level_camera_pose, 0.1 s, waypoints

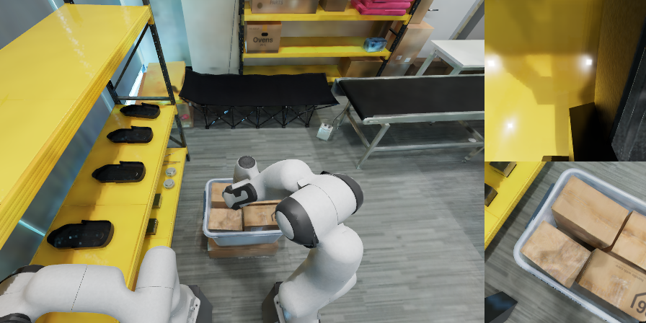R 5 956 576, -9 99 11, 82 0 58, 78. L -760 1110 -172, 55 83 5, -8 -1 100, 4. Camera 1157, 1 78 63, 100 -2 0
R501739394491599511582500558078 L310777207555583505492499600004

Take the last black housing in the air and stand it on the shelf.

R501739394492599512582500557078 L310779207555584505492499600000
